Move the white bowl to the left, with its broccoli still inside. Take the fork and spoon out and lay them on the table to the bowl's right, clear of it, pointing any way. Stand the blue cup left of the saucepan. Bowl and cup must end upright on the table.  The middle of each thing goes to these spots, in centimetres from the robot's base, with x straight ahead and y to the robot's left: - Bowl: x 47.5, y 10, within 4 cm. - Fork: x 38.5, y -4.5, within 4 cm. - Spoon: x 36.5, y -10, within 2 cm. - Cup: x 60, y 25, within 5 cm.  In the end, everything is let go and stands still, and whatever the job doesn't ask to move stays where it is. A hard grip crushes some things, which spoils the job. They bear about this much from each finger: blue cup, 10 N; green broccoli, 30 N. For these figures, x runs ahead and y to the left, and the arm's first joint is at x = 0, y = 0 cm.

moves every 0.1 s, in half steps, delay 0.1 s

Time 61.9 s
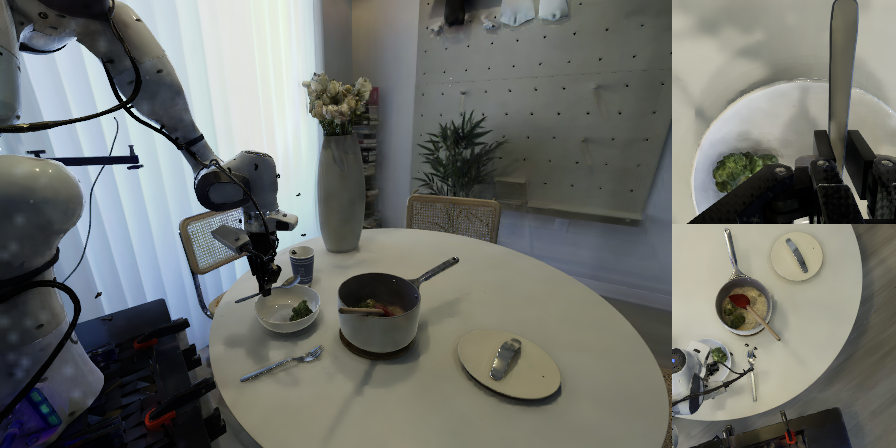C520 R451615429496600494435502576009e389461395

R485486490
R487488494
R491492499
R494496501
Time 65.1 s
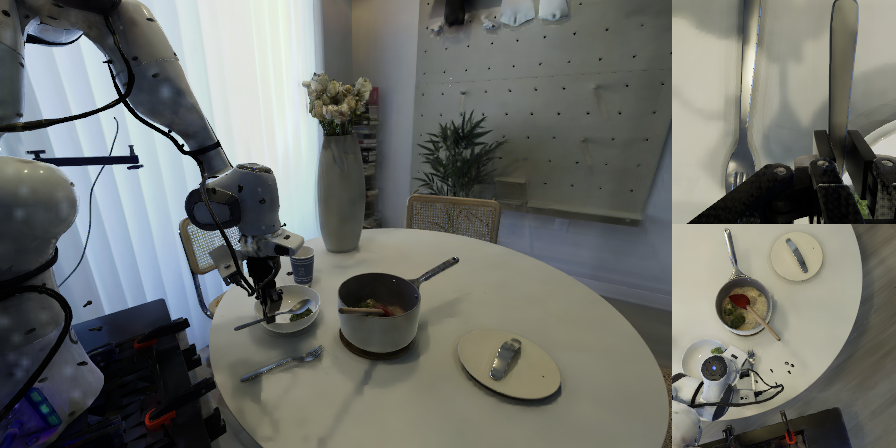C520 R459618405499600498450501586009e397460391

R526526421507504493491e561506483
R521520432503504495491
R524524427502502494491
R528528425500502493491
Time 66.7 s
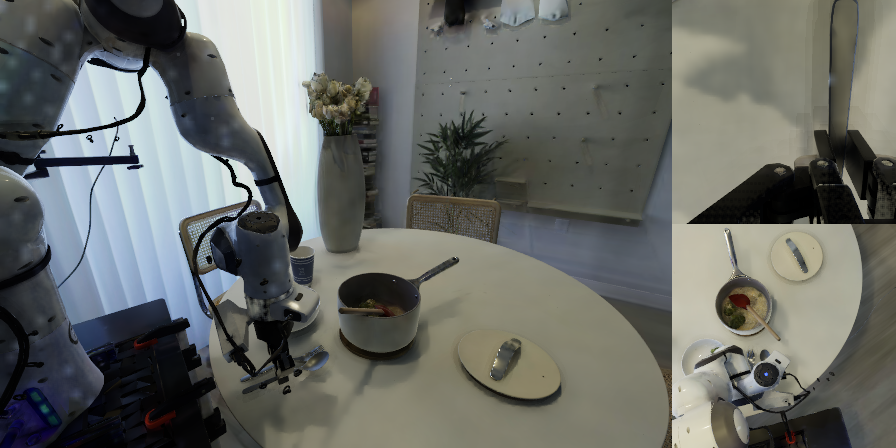C520 R468634378502600503455498589009e421471392

R503518485
R502520487
R502518487
R500514486498498496515
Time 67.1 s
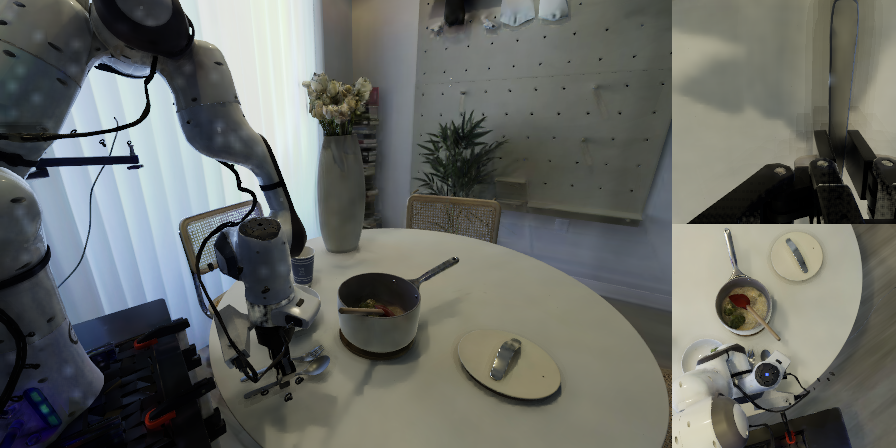C520 R469636378502600503455498589009e423473393

R500510486498498496515
R499504487498498496515
R498502489497500498507
R498502489
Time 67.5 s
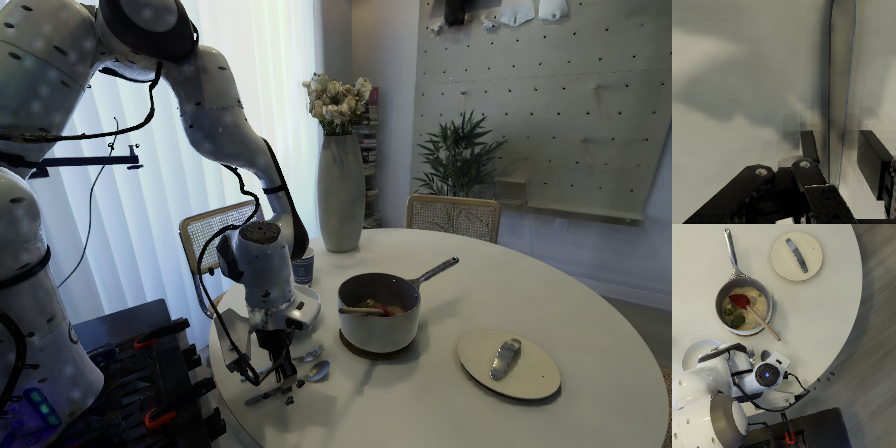C520 R469638378503600503455499589025e424474394

R498502489
R499500487
R499500490
R500498493
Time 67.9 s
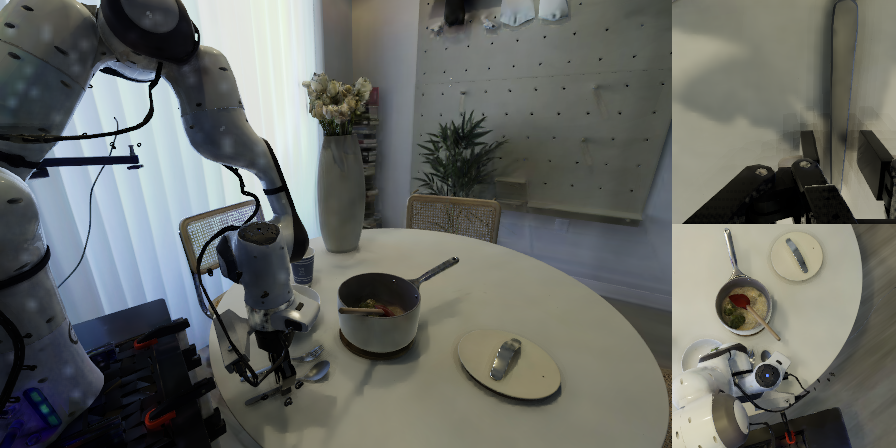C520 R469638377503600502455499589024e424474394

hold
hold
hold
hold
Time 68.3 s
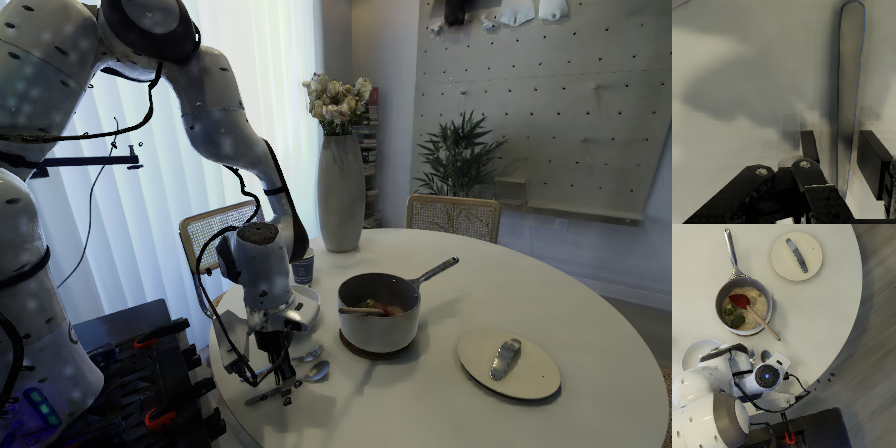C520 R469638376503600501455500589024e425474393

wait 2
R497484501500500500540
R497468501500500500540
R498434503501500503540
R496402507499500504540
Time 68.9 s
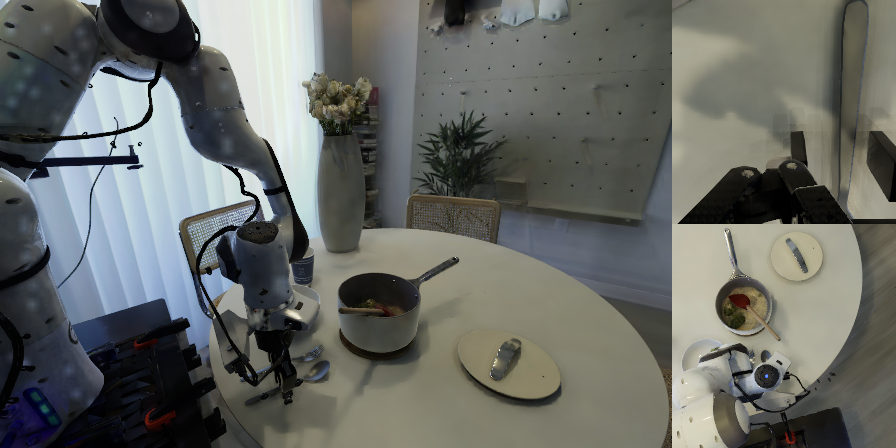C520 R470637376504600501454501589040e423473393

R490368515498502511538
R479348525496504517529
R463350531497504522520e374386393
R450358532497506527511e387396378
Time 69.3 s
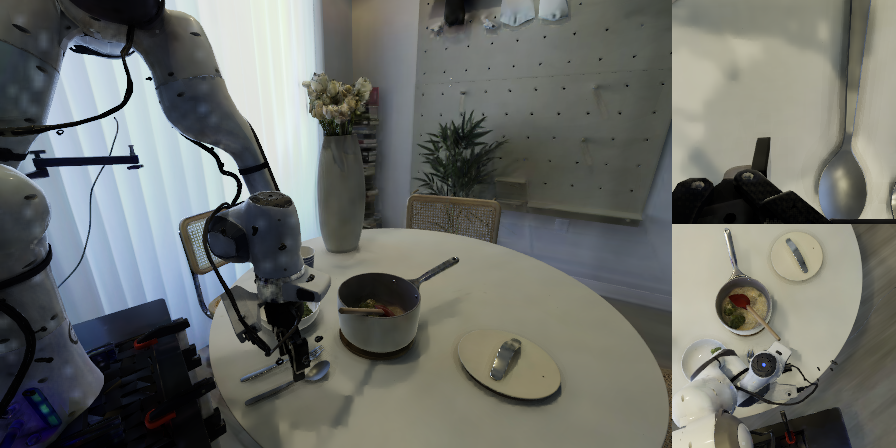C520 R475622376502600496452504588076e415463387

R445386526497508527500e417418378
R446414520499508523500
R450452510501508520500
R459478504502506516500
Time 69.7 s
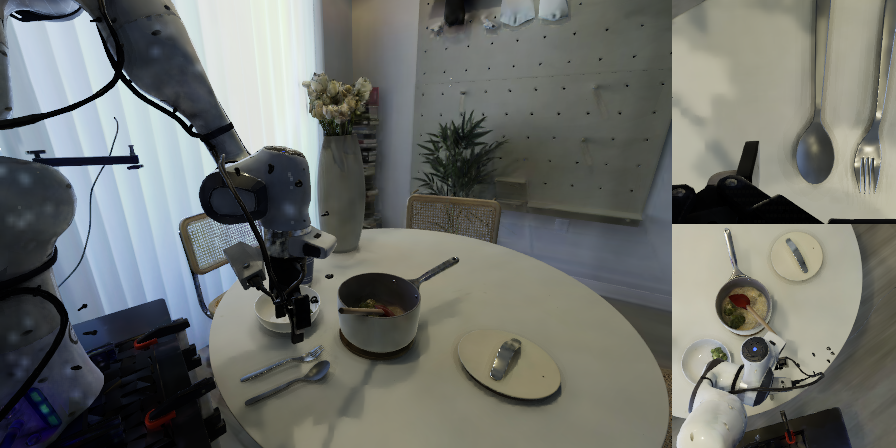C520 R473606380494600494452503588083e402453375

R465492499500506512500
R471498497497504508500
R475498498497504508500
R477498499498504506500
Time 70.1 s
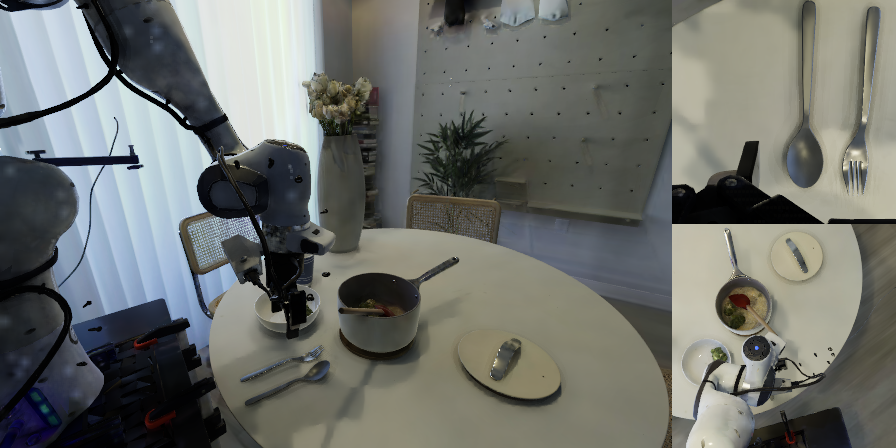C520 R471604380491600495453500588083e401451370

R481498500498504506500
R488498500
R493498500
hold
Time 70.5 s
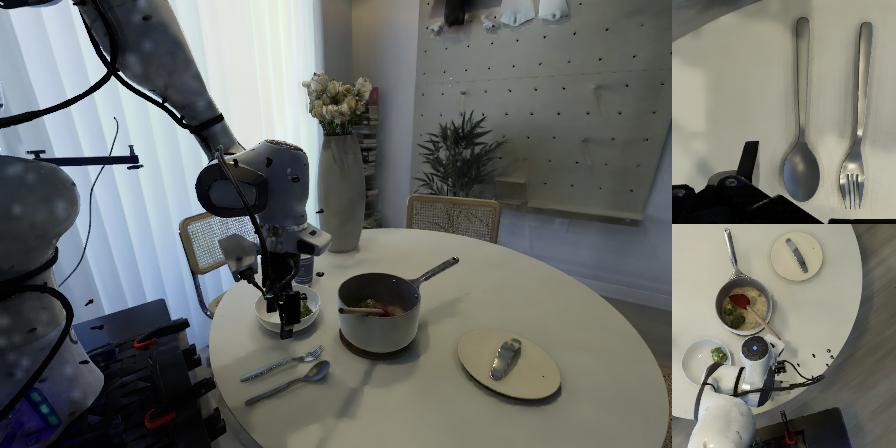C520 R469604380489599494454500589083e401451369

hold
hold
hold
hold
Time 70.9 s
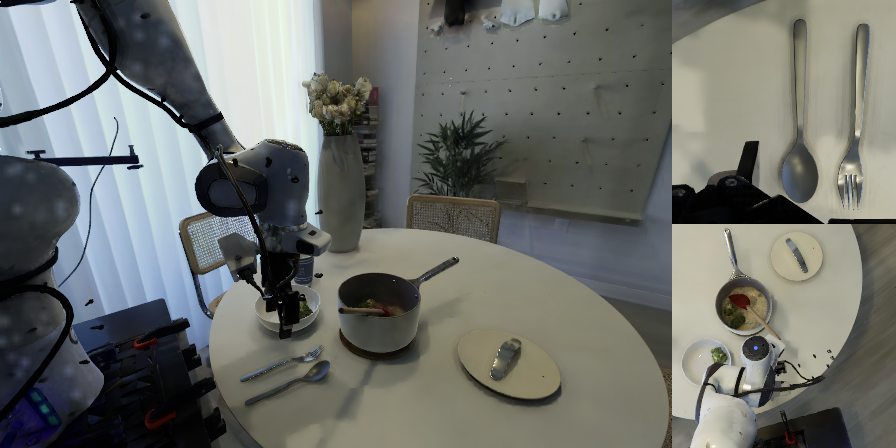C520 R468604380488599495455499589083e401450368

hold
hold
hold
hold
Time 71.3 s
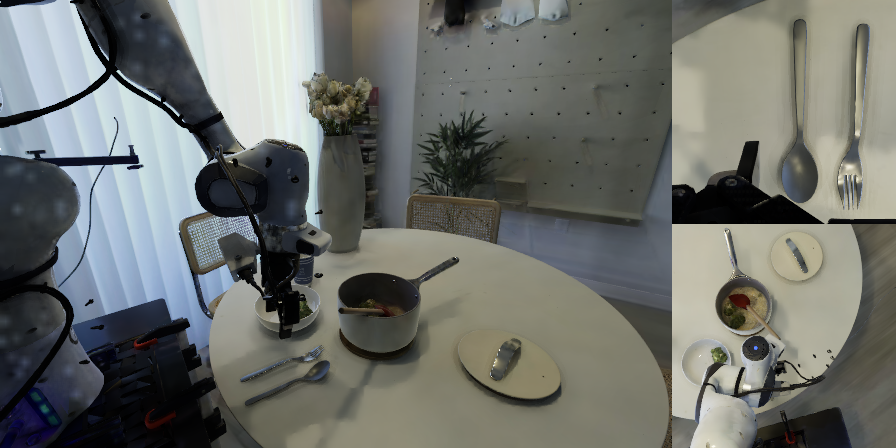C520 R468604380488599495455499589083e401450368

hold
hold
hold
hold
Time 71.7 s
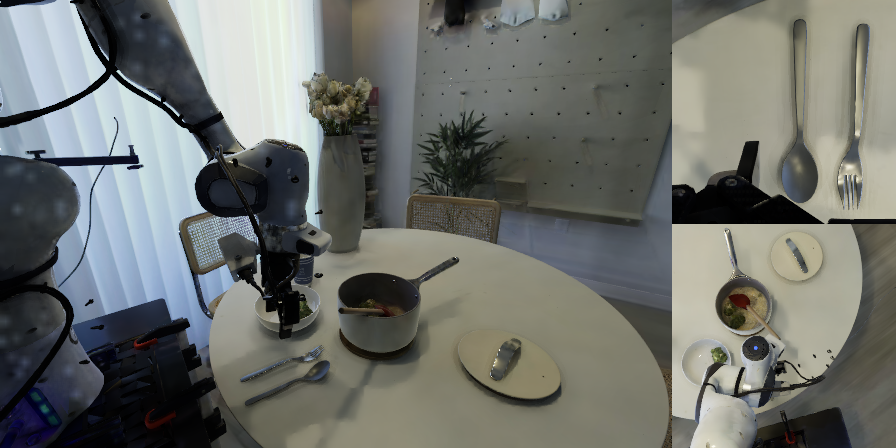C520 R468604380488599495455499589083e401450368

hold
hold
hold
hold
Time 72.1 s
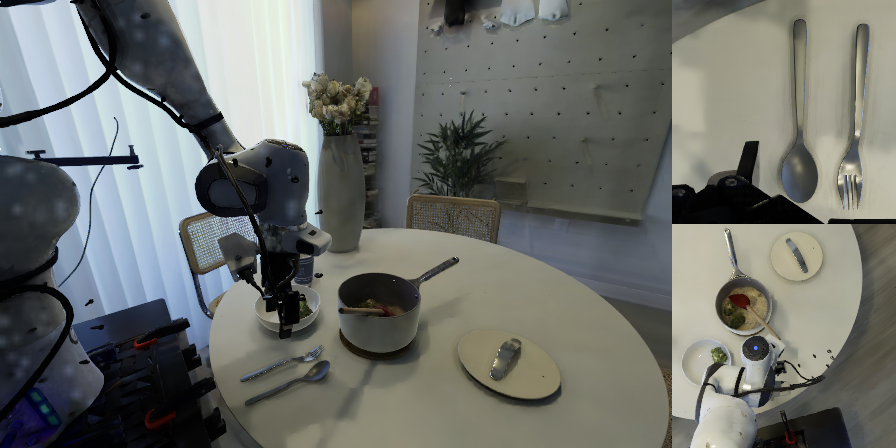C520 R468604380488599495455499589083e401450368

done
